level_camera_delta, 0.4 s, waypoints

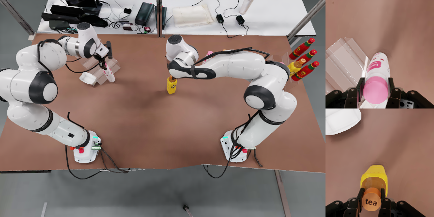R 79 997 613, 6 100 2, 38 -1 -93, 31. L -410 1018 711, 1 100 0, 21 0 -98, 41. Camera 1213, 1 94 35, 100 -1 0

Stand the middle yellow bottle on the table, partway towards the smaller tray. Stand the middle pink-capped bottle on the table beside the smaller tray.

R503500500500500499469 L502499501500500501461
